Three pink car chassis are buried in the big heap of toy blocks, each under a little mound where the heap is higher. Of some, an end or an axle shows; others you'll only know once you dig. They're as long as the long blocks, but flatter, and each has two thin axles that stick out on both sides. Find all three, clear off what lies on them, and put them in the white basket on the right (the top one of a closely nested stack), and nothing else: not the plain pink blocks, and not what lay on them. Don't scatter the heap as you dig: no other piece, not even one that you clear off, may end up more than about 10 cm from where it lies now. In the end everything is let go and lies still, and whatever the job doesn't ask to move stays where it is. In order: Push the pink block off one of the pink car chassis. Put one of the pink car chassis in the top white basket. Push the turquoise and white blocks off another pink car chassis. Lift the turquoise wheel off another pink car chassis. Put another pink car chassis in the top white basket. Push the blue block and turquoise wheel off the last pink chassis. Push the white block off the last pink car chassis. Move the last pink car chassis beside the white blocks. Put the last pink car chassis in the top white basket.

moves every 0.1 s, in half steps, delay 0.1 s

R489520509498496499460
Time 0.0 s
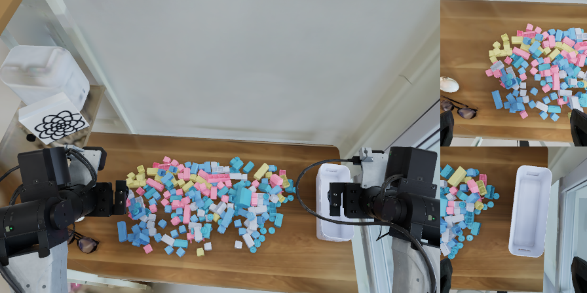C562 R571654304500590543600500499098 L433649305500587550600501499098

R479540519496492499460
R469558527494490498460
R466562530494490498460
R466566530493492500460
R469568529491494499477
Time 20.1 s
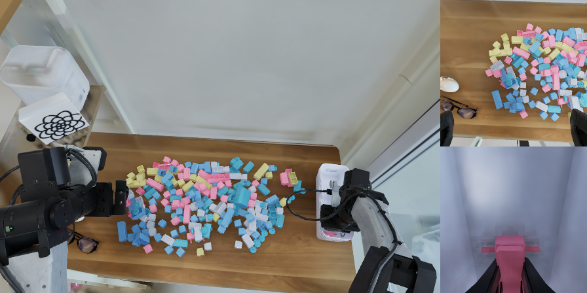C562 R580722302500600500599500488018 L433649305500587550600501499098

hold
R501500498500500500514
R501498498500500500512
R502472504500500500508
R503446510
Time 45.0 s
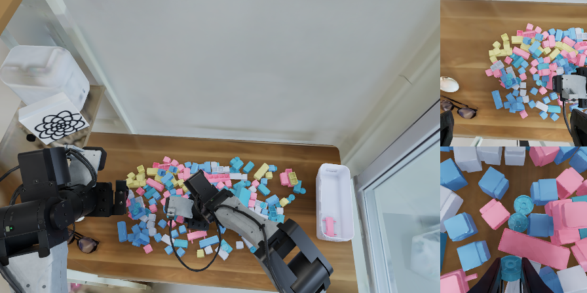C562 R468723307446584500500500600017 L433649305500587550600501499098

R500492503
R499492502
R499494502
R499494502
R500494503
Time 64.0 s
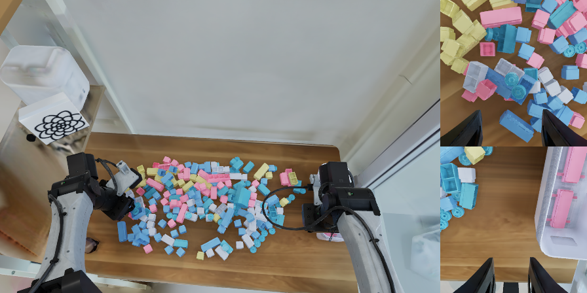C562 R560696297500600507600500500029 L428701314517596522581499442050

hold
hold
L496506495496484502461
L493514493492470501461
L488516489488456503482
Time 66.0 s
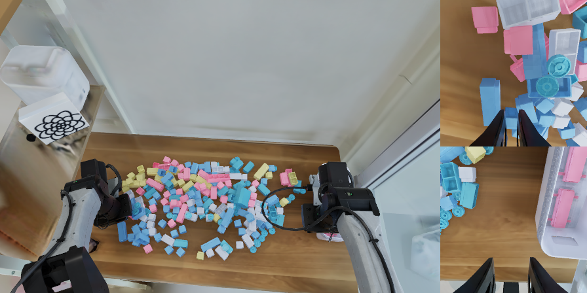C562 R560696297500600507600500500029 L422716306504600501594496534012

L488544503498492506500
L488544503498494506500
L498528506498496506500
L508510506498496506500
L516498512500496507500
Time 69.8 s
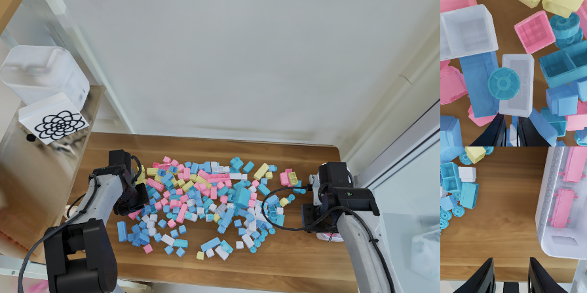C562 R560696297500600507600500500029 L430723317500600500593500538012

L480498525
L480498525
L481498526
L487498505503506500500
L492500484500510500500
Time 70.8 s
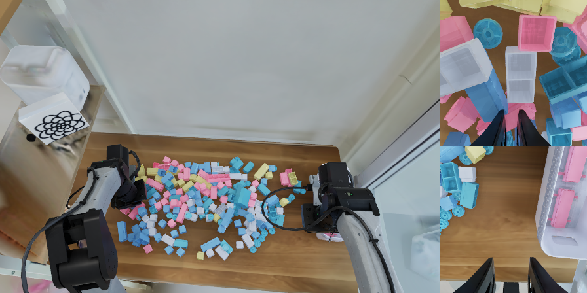C562 R560696297500600507600500500029 L428724320501600498597500523012

L494490484504556501500
L494490484504558501500
L494490484504560501500
L494492484504560501500
L494492484504560501500
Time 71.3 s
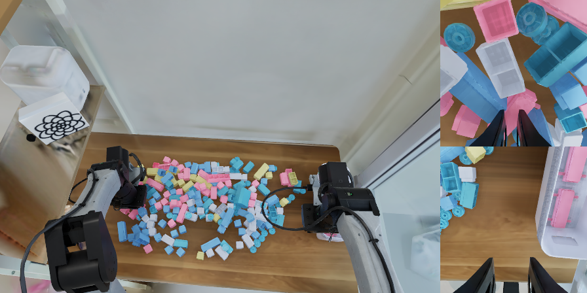C562 R560696297500600507600500500029 L428724318501600498599499488012

L494492484504560501500
L494492484504560501500
L494492484504560501500
L494492484504558501500
L494492484504556501500
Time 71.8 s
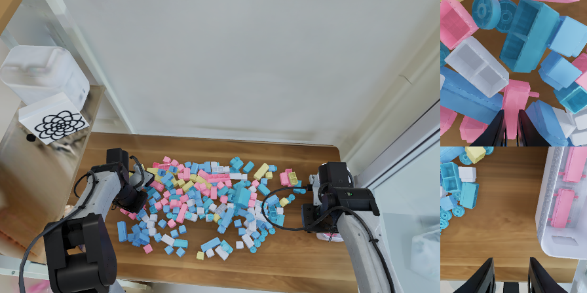C562 R560696297500600507600500500029 L428724317500600498589499454012

L495492487504540501500
L494492488504524501500
L495492489506512499500
L495492489504506498500
L495490489504504498500
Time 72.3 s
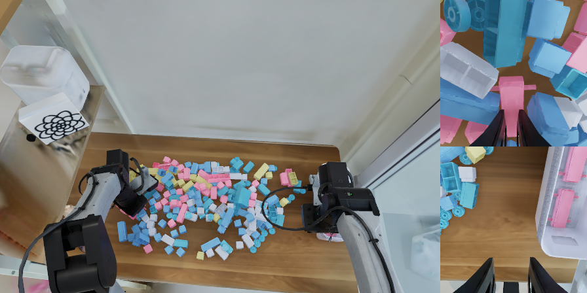C562 R560696297500600507600500500029 L428724316499600498580499440012

L494490491
L497492493
L502496497
L504500498
hold
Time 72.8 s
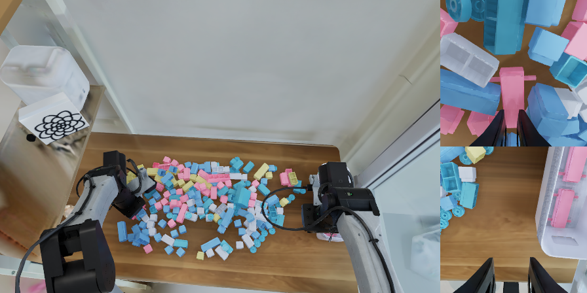C562 R560696297500600507600500500029 L427723315499600499579500439012

hold
hold
hold
hold
hold
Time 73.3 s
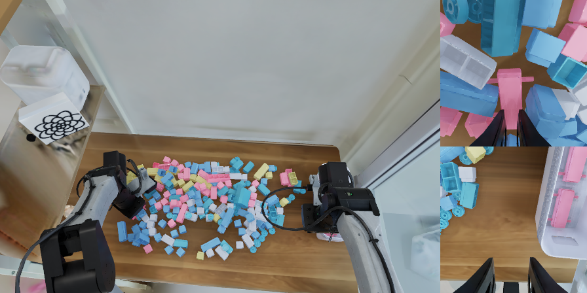C562 R560696297500600507600500500029 L428723315500600500579499439012

L500506500
L500512500
L500518497
L500514497
L501510496
L500508497
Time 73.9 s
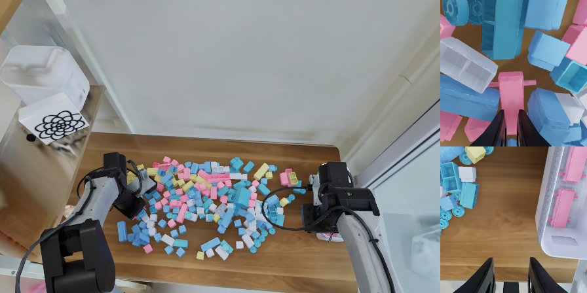C562 R560696297500600507600500500029 L427724315500600501579500439012

L500508497
L500508497
L500508497
L501508498
L501508498
L500508497
L501508498
L501508498
L501506498
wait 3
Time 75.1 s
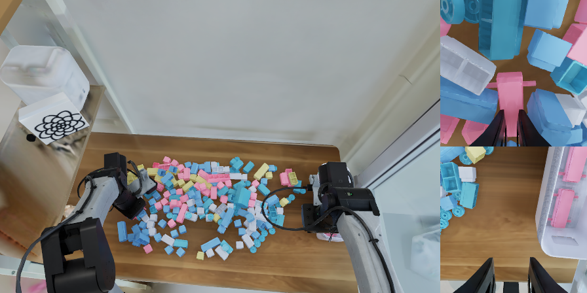C562 R560696297500600507600500500029 L427725315500600500580500439012

L500500500500500500524
L500500500500500500524
L500506500500500500512
L500512500
L501514498
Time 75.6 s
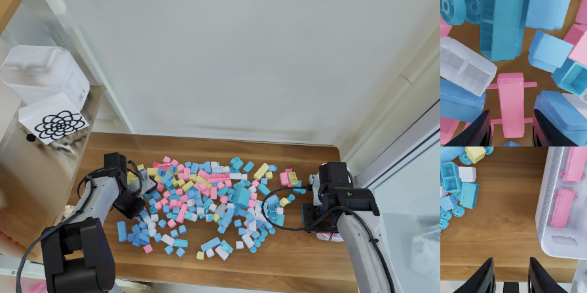C562 R560696297500600507600500500029 L427726316500600501580500439036

L501516496
L501516496
L501514496
L501510496
L501504496
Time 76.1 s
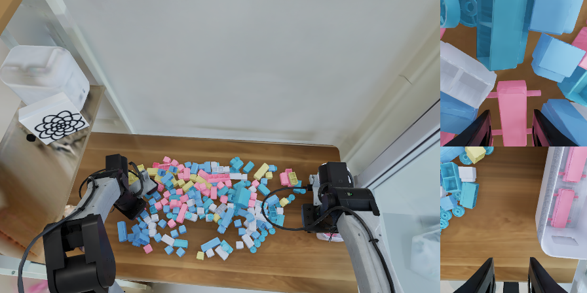C562 R560696297500600507600500500029 L427728315500600500580500439036

L500502497
hold
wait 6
L500500500500500500472
L501500498500500500472
L500500500500500500487
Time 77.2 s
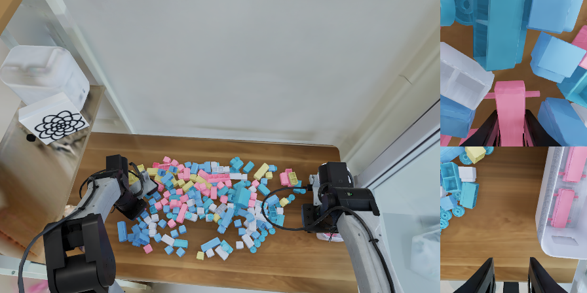C562 R560696297500600507600500500029 L427729315500600500580500439018

L500500500500500500491
L500486503500500500491
L499470504500500500491
L499450509
L497432518
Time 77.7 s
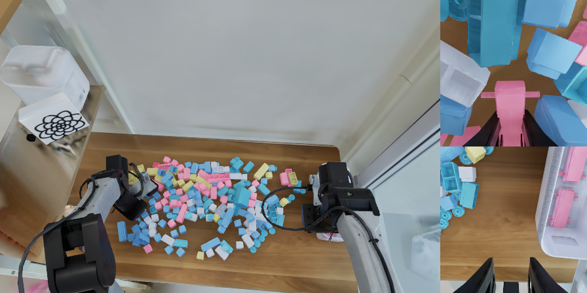C562 R560696297500600507600500500029 L428728313501600495580496440018

L495410528512500504490
L493394530515500503490
L495412531517500504490
L494438533518500506490
L496460522512500504490
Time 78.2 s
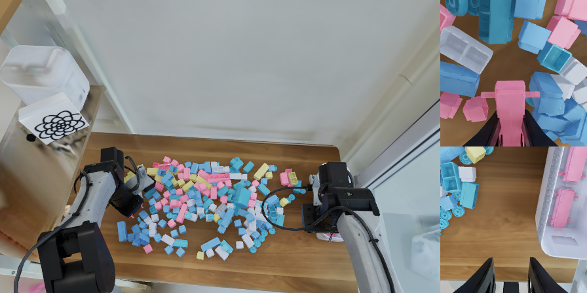C562 R560696297500600507600500500029 L428718314501600496580497440018

L497466518510500503490
L497466518510500503490
L496466519510500503490
L497468518510500503490
L498478513508500503490
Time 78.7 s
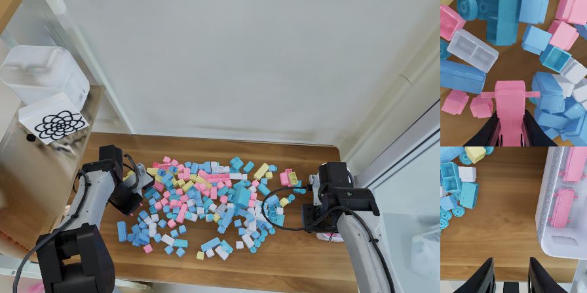C562 R560696297500600507600500500029 L427715316501600499580499439018

L499490504
hold
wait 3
L517484490500494500490
L537468480500490500490
L559464473503484500490
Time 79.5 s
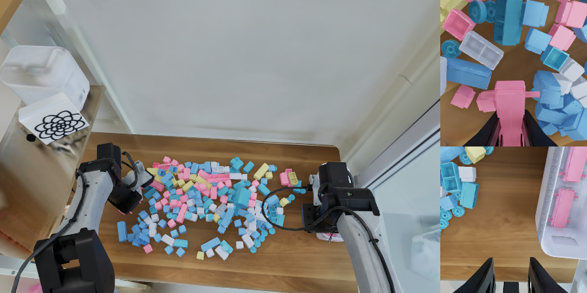C562 R560696297500600507600500500029 L429711315500600500581500441018

L571472470503482500490
L575496458497478498490
L577514447492476497490
L578522445491476499490
L577522447492476497490
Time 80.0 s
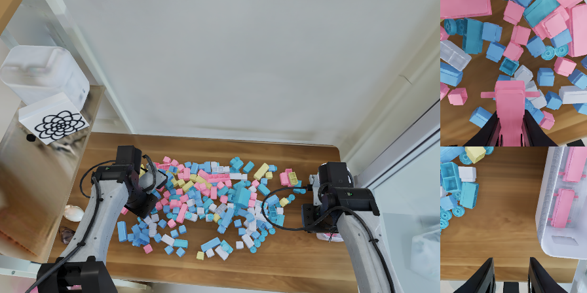C562 R560696297500600507600500500029 L444706310500600503586502449018

L574520448494474498490
L573520446493474500490
L574520448494474498490
L573522449494472498490
L571522450493472500490
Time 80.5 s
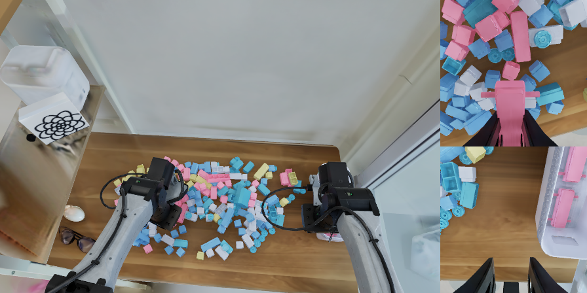C562 R560696297500600507600500500029 L460706301501600502591500458018

L571522452496472499490
L571520452496472499490
L569520451496472499490
L569520451494470501490
L569522451494470501490
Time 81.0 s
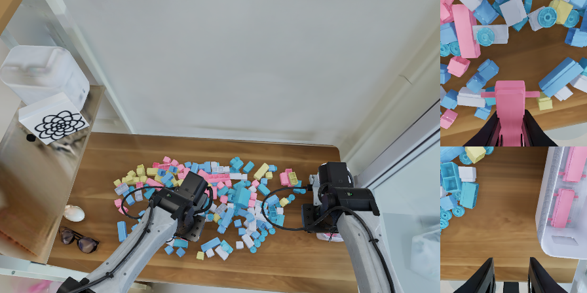C562 R560696297500600507600500500029 L476707293501600502595500469018

L569522451494470501490
L568524453494472501490
L569524456493472503490
L572524458493472503490
L576522463494472501490
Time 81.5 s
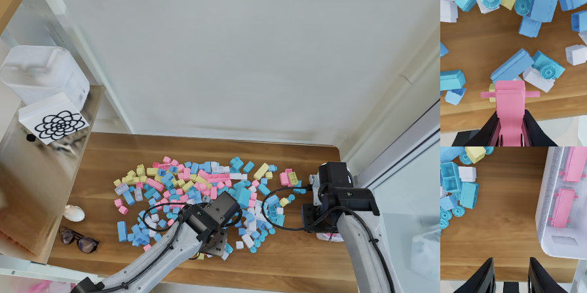C562 R560696297500600507600500500029 L491708284501600501598499481018

L577518464496472499490
L577518464494472501490
L578520463496472502490
L577528464496476502490
L574536462496482502490
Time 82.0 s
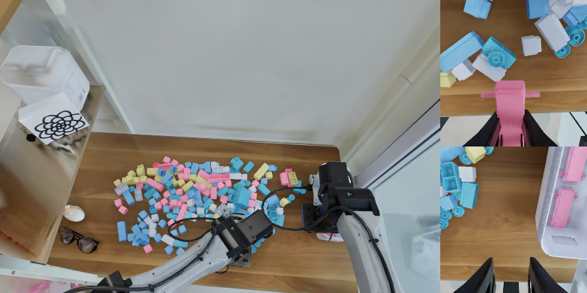C562 R560696297500600507600500500029 L507709277502600501600498494018

L556556474496486502490
L536570481495490504490
L514566488495494507490
L499566484494496508490
L490568483493500510490
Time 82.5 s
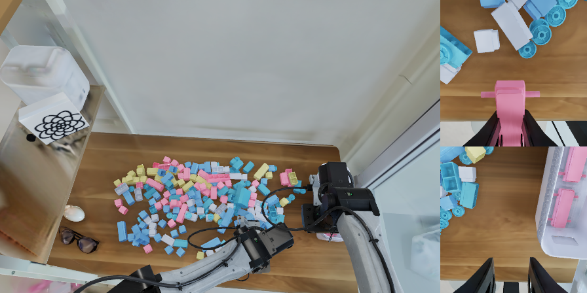C562 R560696297500600507600500500029 L516715275505600503600495500018

L483570483492500511490
L481564482492502511490
L481558482492502511490
L483554483492502511490
L483554483492502511490
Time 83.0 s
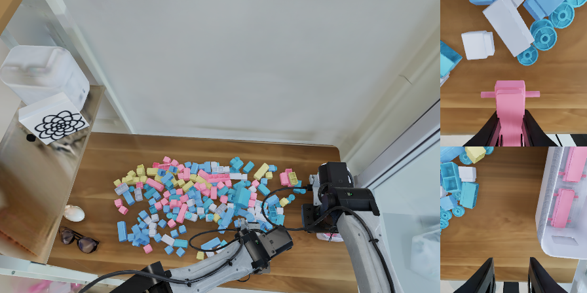C562 R560696297500600507600500500029 L517720275505600503600495500018

L481554482493502510490
L481554482493502510490
L478552482492502511490
L478548482492502511490
L481542482493502510490
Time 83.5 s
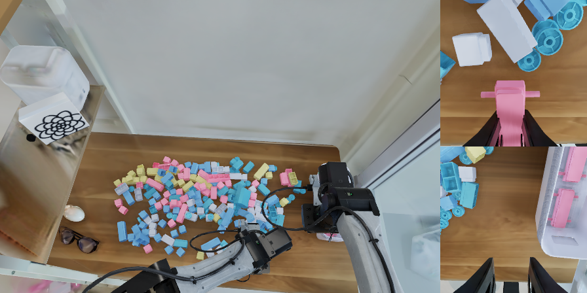C562 R560696297500600507600500500029 L517724275505600502600495500018

L481538482493502510490
L480536483493502510490
L480536483493502510490
L480536483493502510490
L483530486494502508490
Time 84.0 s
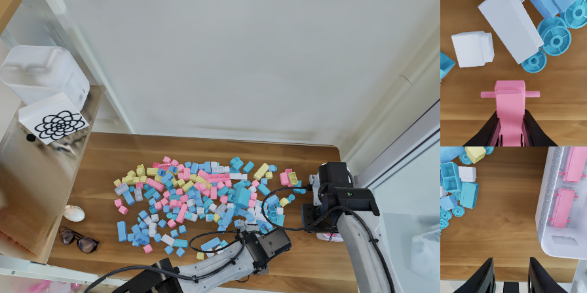C562 R560696297500600507600500500029 L515726274502600501600498500018

L493516490497500505490
L499506494
hold
hold
hold
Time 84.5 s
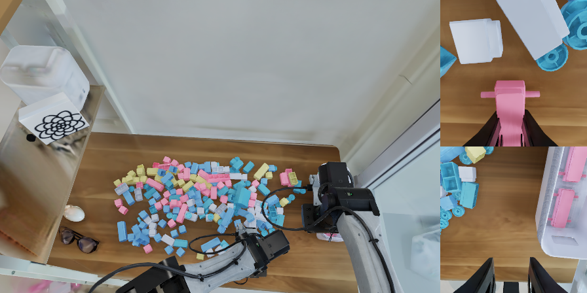C562 R560696297500600507600500500029 L514728273501600499600499500018

hold
R500500500500500500526 L500500500500500500533
R500500500500500500526 L500500500500500500533
R500500500500500500514 L505474503500500500520
L508448506
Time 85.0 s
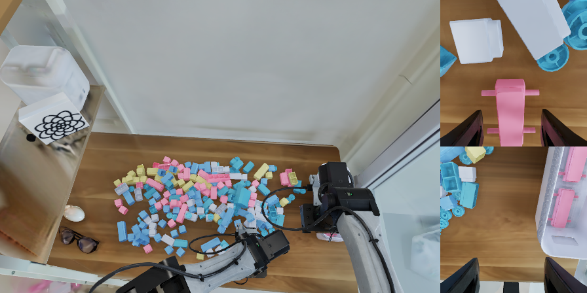C562 R560696297500600507600500500054 L514728273500600499600500500049

L511422508
L520402514506500492500
R478508489 L494406518508500489500
R459514478 L474414523510500485500
R442522468 L451432524511502488500
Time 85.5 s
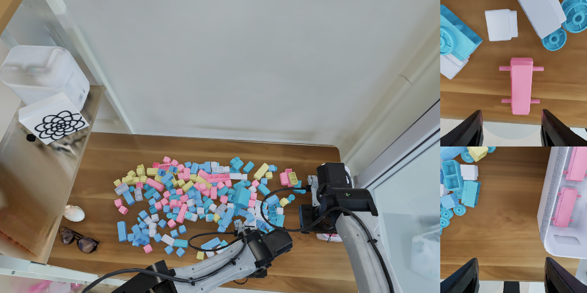C562 R557697295499600505600500502055 L512717272498600498600502500049

R439522469504504501500 L425452525510502493500
R436522469504508501500 L413466521510502497500
R439522469503510500500 L412468520510504500500
R441524470503512500500 L410466522512504501500
R441524470503512500500 L410468522514506500500
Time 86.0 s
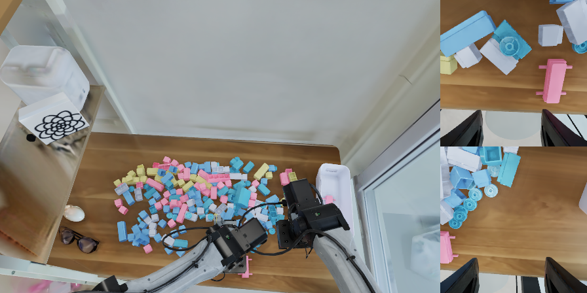C562 R542702287498600506600502505055 L497711275501600501600499502049

R441524470504512498500 L409468524514506500500
R442524471504512498500 L410470522513506502500
R442524471502514497500 L410470522513506502500
R442524471502514497500 L410472519512508504500
R442526471502514497500 L408472518512508504500
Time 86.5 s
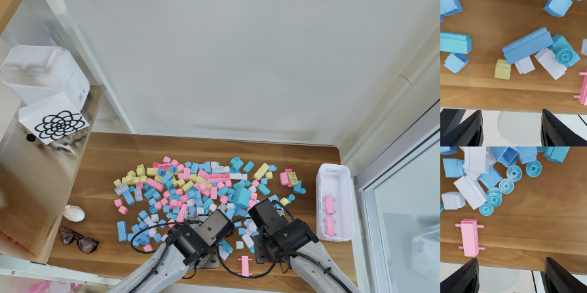C562 R527706279497600506600502506055 L480706278502600506600498503049

R442532471501514496500 L408474518512508504500
R447540472501514496500 L408474515512510504500
R448546473501514496500 L409474514512510504500
R467562481501512496500 L409474514511512505500
R481574492501512496500 L410476512511512505500
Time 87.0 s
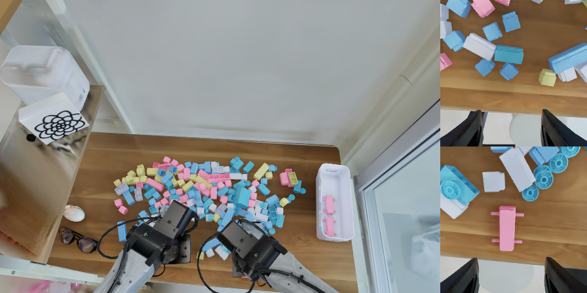C562 R514713273496600507600504504055 L463702282502599512600497505049

R500556497500510493500 L439482506508512506500
R508546499499508492500 L447484502507514505500
R505538503502506494500 L448486500505512503500
R507540505502504494500 L446484500506508502500
R508534503502502494500 L462486498504510501500
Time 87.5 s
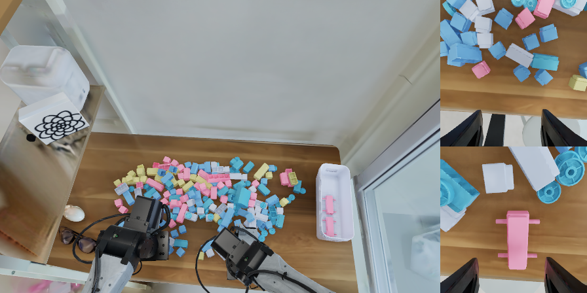C562 R513722272496600506600504501055 L451700283500599515600500504049

R508528503502502494500 L470486498504510501500
R507526505502502494500 L474486499504508501500
R507526505502502494500 L476484500504506501500
R508524503502502494500 L478484499506506499500
R508522503502502494500 L479482502506504499500
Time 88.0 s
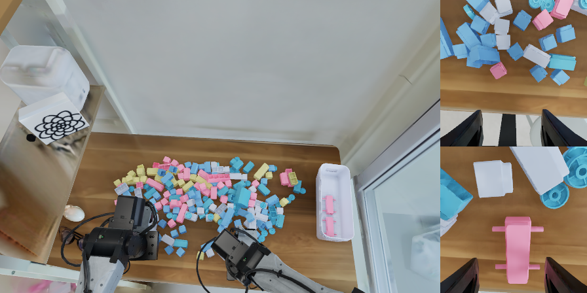C562 R513725272497600506600503501055 L445700283499599514600500501049

R508522503502502494500 L479482502507504500500
R507524505502502494500 L480480503507504500500
R508522503502502494500 L483480503507504500500
R508516503502502494500 L490480503508504499500
R508512503502502494500 L495480504508504499500
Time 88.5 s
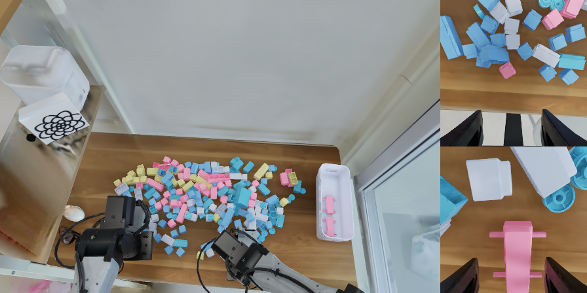C562 R513727272497600506600503500055 L442700283499599514600500501049

R507512505502502494500 L498480503508504499500
R507512505502502494500 L496480502507502500500
R507512505503502495500 L495482504507502500500
R505508503 L497482505507500500500
R505504503 L498486506
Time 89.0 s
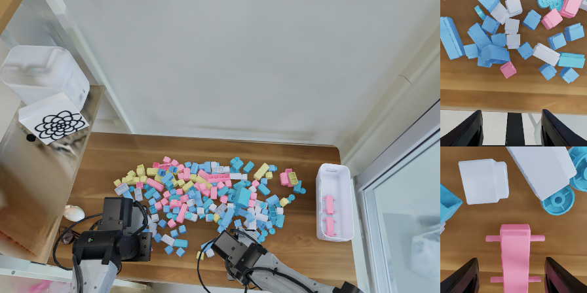C562 R514728272498600507600502500055 L442699283500599516600500500049

L499490504
L499494504
hold
hold
hold
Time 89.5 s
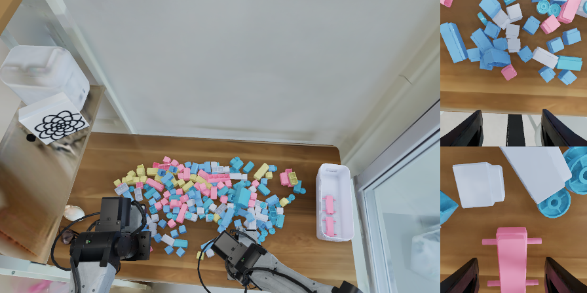C562 R514729273499600507600501500055 L442697284500598518600500500049

hold
R501500498498500499460
R501500498498500499460
R500500500500500500472
R500500500500500500489
